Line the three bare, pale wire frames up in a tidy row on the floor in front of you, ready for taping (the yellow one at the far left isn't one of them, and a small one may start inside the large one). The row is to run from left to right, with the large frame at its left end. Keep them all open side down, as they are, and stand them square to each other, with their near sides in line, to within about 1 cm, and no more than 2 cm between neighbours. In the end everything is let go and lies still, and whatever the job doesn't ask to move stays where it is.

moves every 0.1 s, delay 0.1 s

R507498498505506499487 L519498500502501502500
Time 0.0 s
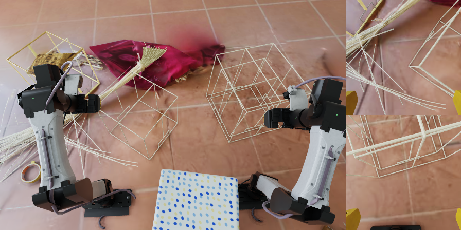C560 R599663339498589546600501503094 L421662353500587549600499503094

R513495497509513499487 L539496499503503504500
R522491495515521497473 L560492499507503505490
R527488494518527496478 L566486498512501506490
R530490496518529496482 L568486500514498504489
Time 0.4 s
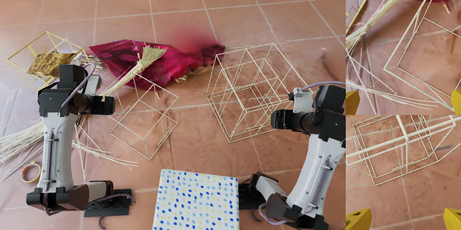C560 R603662338507582556600498491066 L438662353503586550600502490088

R532492499518530496492 L565488504514496503493
R530496504515527499500 L563491509515495502491
R527499506513523501500 L564494514515495501494
R518500504509516502500 L565498517515496499491
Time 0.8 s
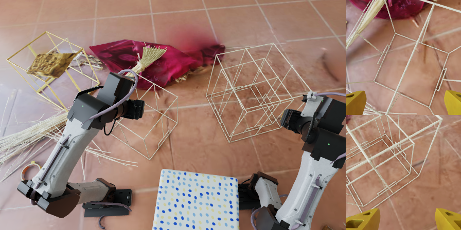C560 R611658339527568568594497466053 L466659353507579562598506481076

R510499500505511501500 L566499519516497498494
R506498498503507501500 L566501519517499497491
R505497499502505500500 L567505519516501497494
R504497500502503500500 L566511519515504497491
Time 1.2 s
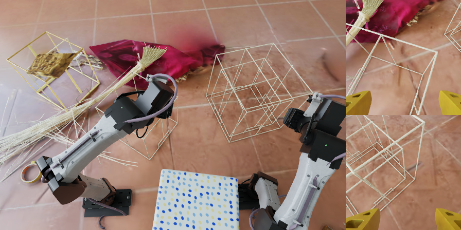C560 R614659339533566568590500457053 L493660358514566573597504477065

R503497501502503500500 L567515519515506497493
R503497501502502500500 L565521519514508497493
R503497501502502500500 L566526519514510498500
R503497501 L563536518515513498500
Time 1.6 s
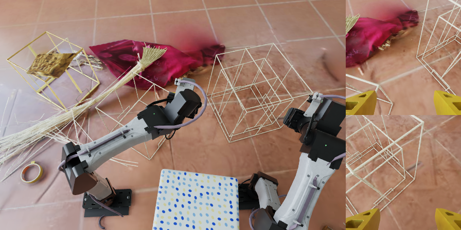C560 R614659339533566568590500456053 L519664364529549582595496469055

R503497501 L563544517515515498500
R503497501 L557557514515517499500
R502497501 L555565512515519499500
R502497501 L546576508515521501500
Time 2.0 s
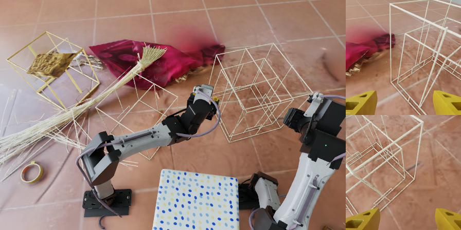C560 R614659339533566568590500456053 L541674372545525586589490456054

R502497501 L538582506515521501500
R502497501 L527576502513519502500
R502497501 L516568503511516503500
R502497501 L508540502507511504500
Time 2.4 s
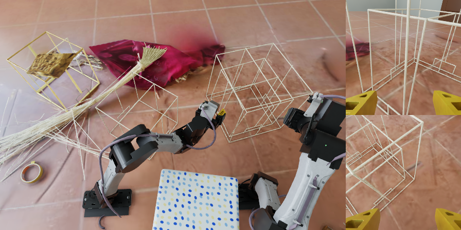C560 R615659339533565568590500456053 L553698373562506578579492439054

R502498500 L504518501504507504500
L503501500503504502500
L502497501503502500500
L500498502
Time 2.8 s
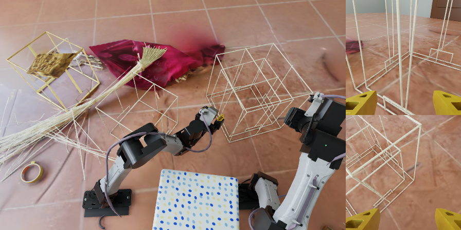C560 R615659339534565568589500455053 L554705373566506574575496434054

L500498502
L500499502
L500499502
L500499502
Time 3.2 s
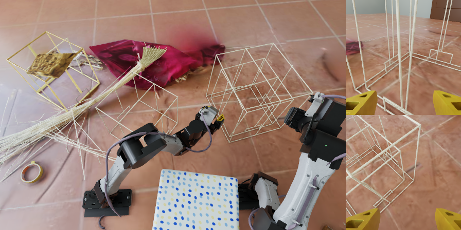C560 R615659339534565568589500455053 L554705373567505574575497433054

L500500502
L500501502
L500502502
hold
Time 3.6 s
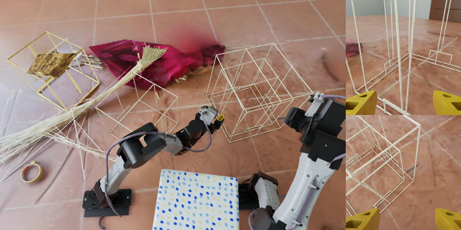C560 R615658339534564568589500455053 L554705373567504574574498433054

hold
L500498501
L500498501
L500498501
L500498501
L500498501
L500498501
L500498501
L501498500
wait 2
L501498500
L508498510500500500488
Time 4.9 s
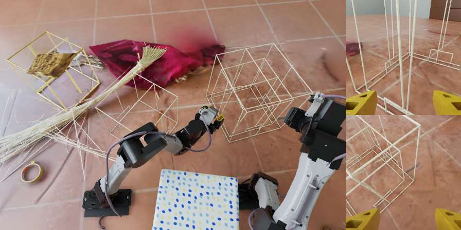C560 R615658339534564568589500455053 L554705373567505574574498433054

L516498521500500500488
L520498528500500500484
L520500528500500500489
L517500522499501500490
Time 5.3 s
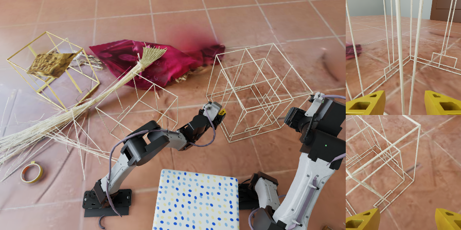C560 R615658339534564568589500455053 L559705380567504574574498433036

L515500517499501500494
L509498510500501500470
L505499505500501500473
L503500502499501500493
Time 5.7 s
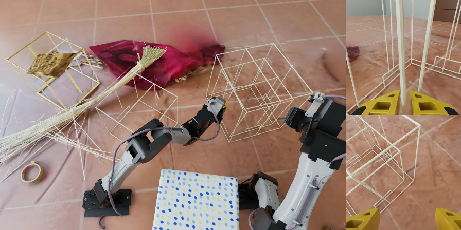C560 R615658339534564568589500455053 L563705385567504574574497433006

L503501501
L503501501
L503501501
L502488500501500500498
L501476499503500498498
L500460498504500496498
L499444498506500495498
L498440498505500496498
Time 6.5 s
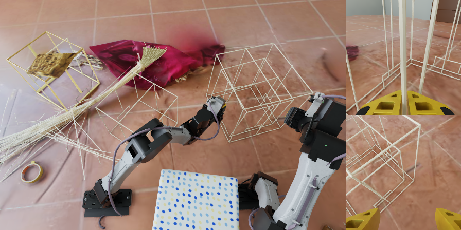C560 R615658339534564568589500455053 L563705385567504574574496433003

L496437498504500497498
L496434499504500496498
L496433500505500494498
L497437500506500492498
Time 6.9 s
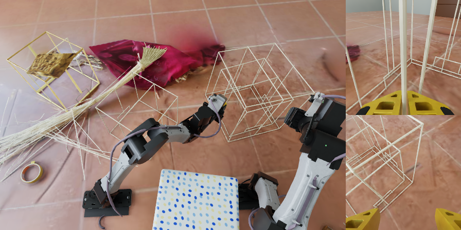C560 R615658339534564568589500455053 L563701385567509573574499433003

L497440500506500491498
L497441500506500491498
L498441500506500491498
L498441500506500490498
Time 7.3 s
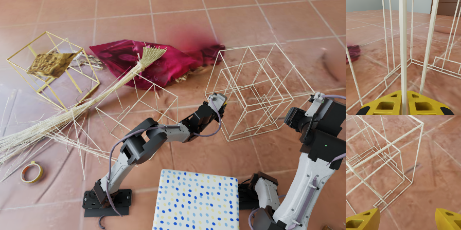C560 R615658339534564568589500455053 L563700385567510573574499432003

L498442500506500490498
L498442500506500490498
L498442500506499490498
L498442499506499490498
L498442500506499490498
L498442499506499490498
L498442499506499490498
L498442500506499490498
L498442499506499491498
L498442499506499490498
L498442499506499490498
L497442500506499490498
L498442499506499490498
L498442499506499490498
L498442499506499490498
L498442499506499490498
L498442500506499490498
L498444500506499490498
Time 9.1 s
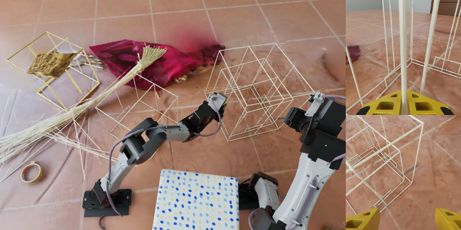C560 R615658339534564568589500455053 L562700385567511573574499432003

L498447499506500491498
L498454499505500492498
L498459499505500492498
L498462499505499493498
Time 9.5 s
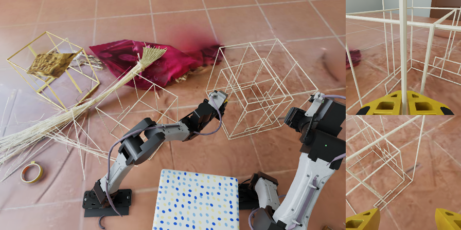C560 R615658339534564568589500455053 L563696385568508573574499432003

L498462500505499493498
L497448499505499492498
L497435499505499491498
L496415498505499489498
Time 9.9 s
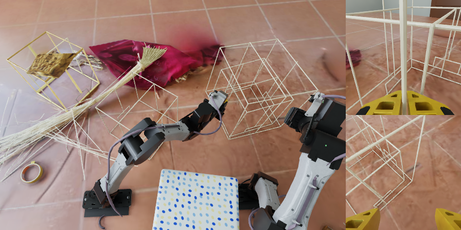C560 R615658339534564568589500455053 L563695385568509573574500432003

L496398498507499486498
L494388497508499484498
L492388495507499484498
L491394494505499487498
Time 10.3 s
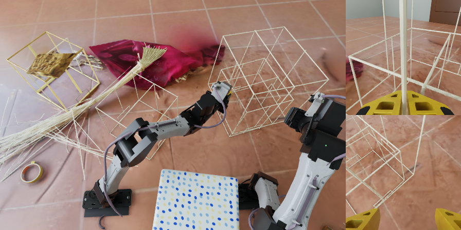C560 R615658339534564568589500455053 L563678386568506573574499432003

L490401494504499489498
L490404494504499490498
L489405493504499490498
L487403492505499489498
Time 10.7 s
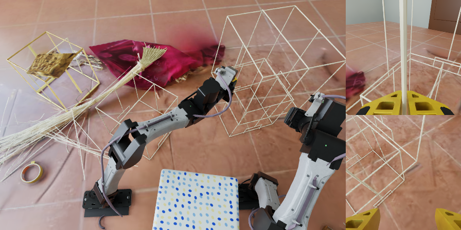C560 R615658339534564568589500455053 L564657386568506573574498432003

L485400491505499489498
L476407491505499489498
L470418492505499489498
L455441494503499492498
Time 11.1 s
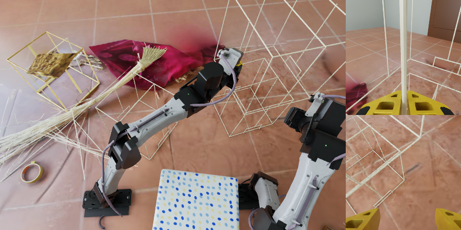C560 R615658339534564568589500455053 L561636385567502574574497433003

L445453495502499494498
L430462493502500494498
L423470491502501495498
L421477490502502496498
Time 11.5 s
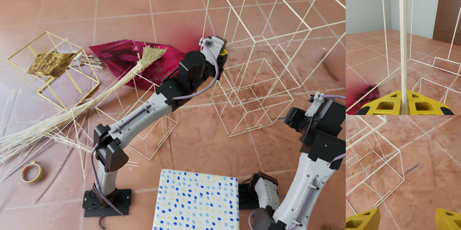C560 R615658339534564568589500455053 L544627387565501576576497435003

L424482490502503496498
L427486490502505497498
L430488489502506498498
R495503511499504507500 L432489489501506498498
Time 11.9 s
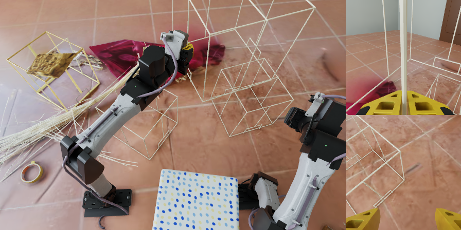C560 R615658339534564568589500455053 L515623390562500578578497438003

R490505522497507515500 L433490488501507499498
R484509537495512524500 L438493487500507499498
R482512544493517530500 L443496488500508500498
R478512548493521533500 L454499488499508500498
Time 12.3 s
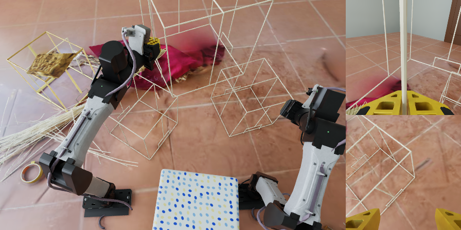C560 R612660347526572565586513451053 L489620392561499579579497439003

R476510550493523534500 L463501489499508500498
R473510552494523535500 L475502489498508500498
R470511553494523536500 L481503489498508500498
R466511552494521536500 L492502490499507499498
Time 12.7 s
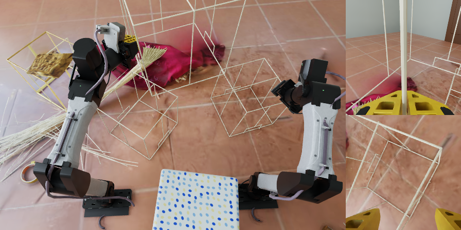C560 R606666366513584552566533432053 L473619392563500578578497437003

R464514552494520536500 L500500490500505499498
R466514544494516532500 L505500491500504499498
R469512537494513528500 L504500492500503499498
R476505523497507519500 L503500493
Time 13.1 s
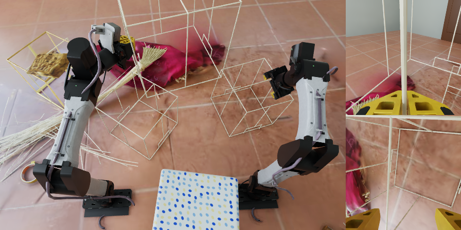C560 R599671382495588547537545419053 L471619391565500576576497435003

R482501511499503512500 L502500493
R486498503500500506500 L502500493
R489498503500499503500 L502500493
R491498503 L502500494
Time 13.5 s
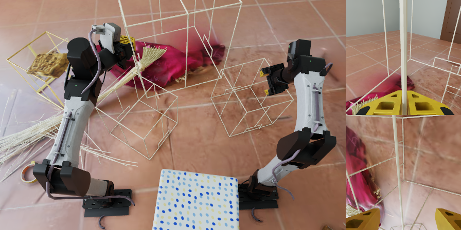C560 R596672386487588546526548416053 L471619391566500575575497434003

R491498503 L502500494
R491498503 L502500494
R491499502 L502500494
R491499502 L502500494
R492500502 L502500494
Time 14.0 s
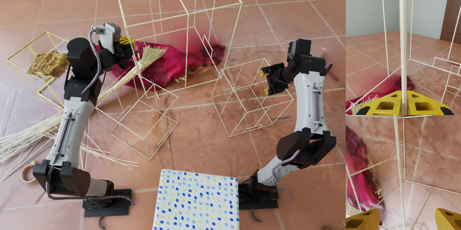C560 R596672386487588546525548416053 L471619391566500575575497434003

R492500502 L502500496
R492500502 L501500498
R492500502
R492500502
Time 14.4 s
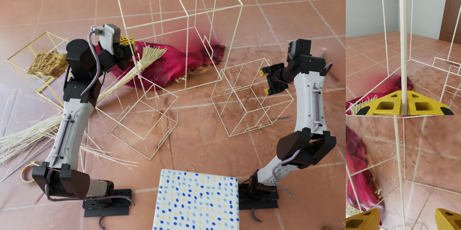C560 R596672386487588546525548416053 L472619389566500575575497434003

R492500502
R492500502
R493499502
R495500502
R498502501
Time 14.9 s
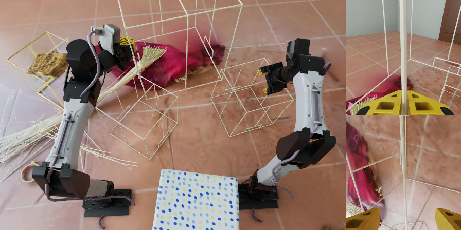C560 R594671387486587547527549417053 L472619389566500575575496434003

R499502500
R499502500
R499502500
R499502500
R499502500
R499502500
hold
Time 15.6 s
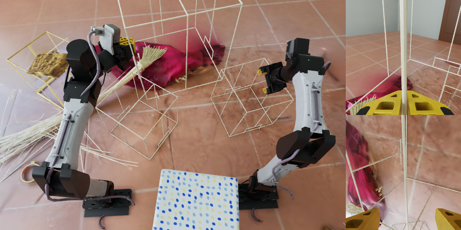C560 R594671387486587547527549417053 L472619389566500575575496434003

hold
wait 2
R497513505499500500492
R494525511499500500492
R493537514498500501490
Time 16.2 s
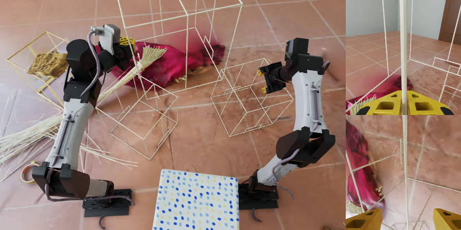C560 R593672388486587548527550418048 L472619389566500575575496434003

R493546511495500501493
R495541508494501500493
R496534506495501500500
R499522503497501500462
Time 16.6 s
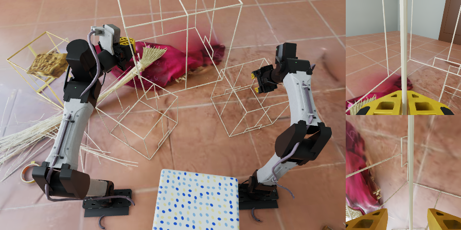C560 R591682393484587546528549417037 L472619389566500575575496434003

R501516499497501499464
R502512498498501499489
R503511497
R502511497
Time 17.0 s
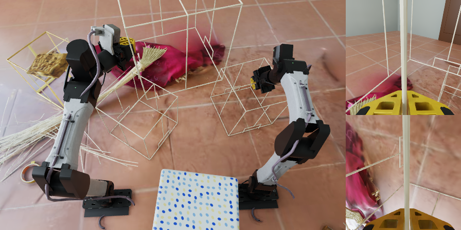C560 R590684394484587546528549417003 L472619389566500575575496434003

R503511497
R503495497500501499498
R504480497502501499498
R516463495503504499498
R528448498506506498498
R552459497507510498498
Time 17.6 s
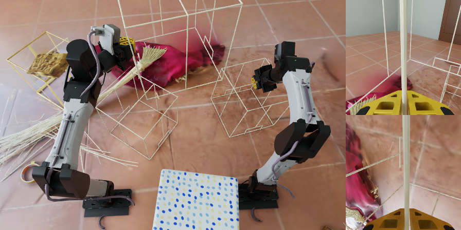C560 R591679392484589543527546416003 L472619389566500575575496434003

R572476494506513498498
R579495488502514498498
R574499487501512498498
R560501491502508499498
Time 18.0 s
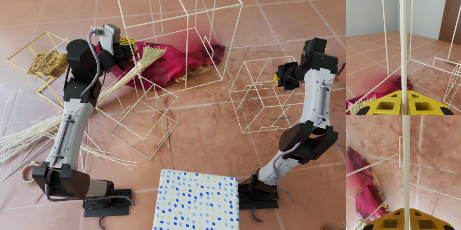C560 R612673389493588547512548413003 L472619389566500575575496434003

R551502492502506499498
R534506495503503499498
R522508497504501499498
R511506499504499499498
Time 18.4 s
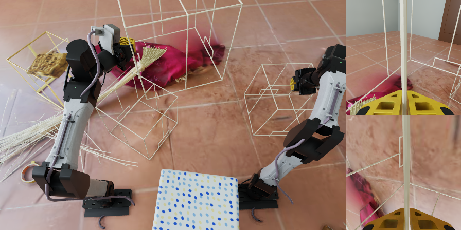C560 R628676386497588547504547412003 L472619389566500575575496434003

R505504495
R504498495
R504496496503499499498
R504496496503499498498
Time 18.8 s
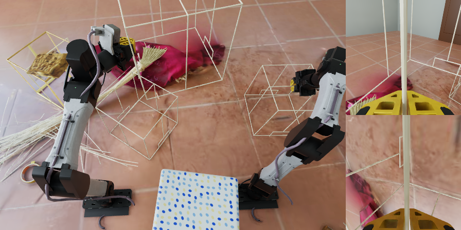C560 R628679386496588547504547412003 L472619389566500575575496434003

R505495496503499498498
R505495496503500498498
R505495496503500498498
R505495495
R505495495
R505495495
R505495496503500498498
R505495496503500498498
R503493495
R503493495
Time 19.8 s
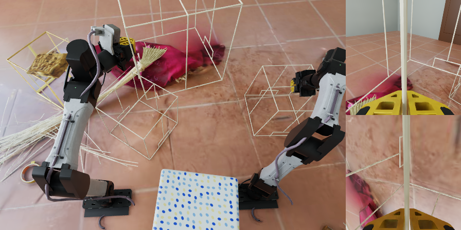C560 R629680386496588547504547412003 L472619389566500575575496434003

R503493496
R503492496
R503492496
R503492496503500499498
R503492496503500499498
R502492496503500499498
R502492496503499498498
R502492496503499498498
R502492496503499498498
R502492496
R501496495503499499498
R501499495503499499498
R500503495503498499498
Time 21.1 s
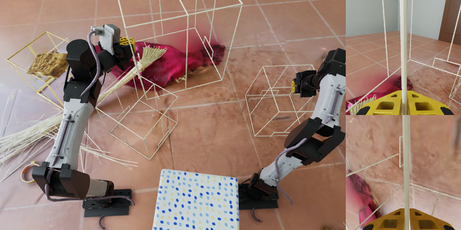C560 R630679385497588548505548412003 L472619389566500575575496434003

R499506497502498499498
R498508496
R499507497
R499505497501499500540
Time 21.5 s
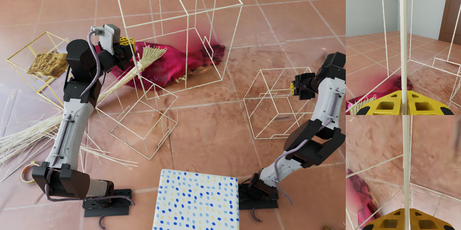C560 R629682385497587549507549413003 L472619389566500575575496434003

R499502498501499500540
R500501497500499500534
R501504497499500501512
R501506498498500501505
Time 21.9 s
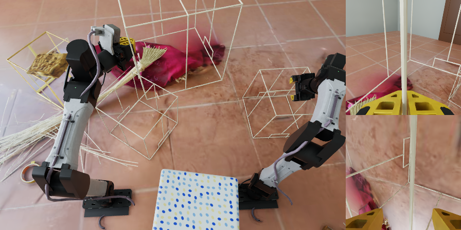C560 R629681385497586552508552415050 L472619389566500575575496434003

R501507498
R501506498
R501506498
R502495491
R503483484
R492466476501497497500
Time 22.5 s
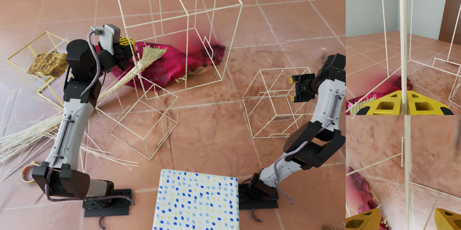C560 R629681383495587550507550414052 L472619389566500575575496434003

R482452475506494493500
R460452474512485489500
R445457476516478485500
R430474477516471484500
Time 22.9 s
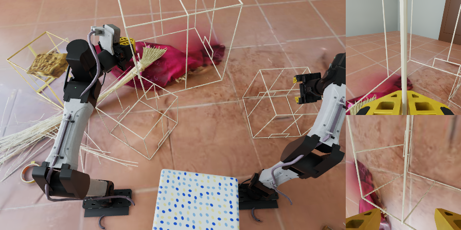C560 R621667374498582557518556419052 L472619389566500575575496434003

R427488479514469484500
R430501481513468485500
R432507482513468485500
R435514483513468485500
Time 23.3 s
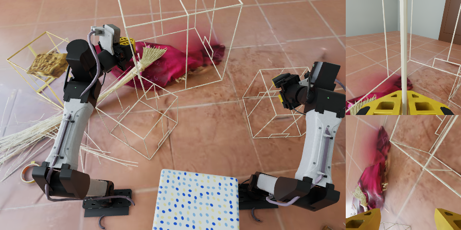C560 R596658368489568573553566447052 L472619389566500575575496434003

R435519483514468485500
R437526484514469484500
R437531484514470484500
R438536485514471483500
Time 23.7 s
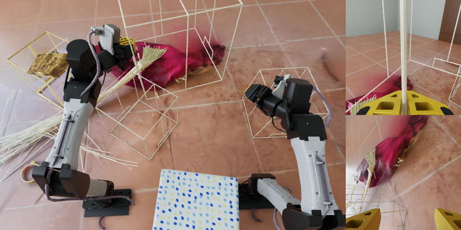C560 R572659363467552579576565488052 L472619389566500575575496434003

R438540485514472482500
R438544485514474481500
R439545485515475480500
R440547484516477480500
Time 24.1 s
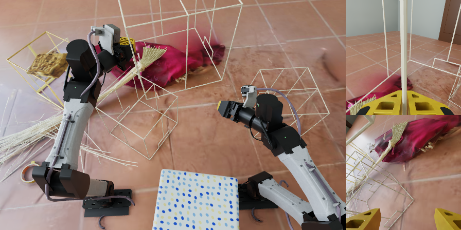C560 R547668357445542572580552531052 L472619389566500575575496434003

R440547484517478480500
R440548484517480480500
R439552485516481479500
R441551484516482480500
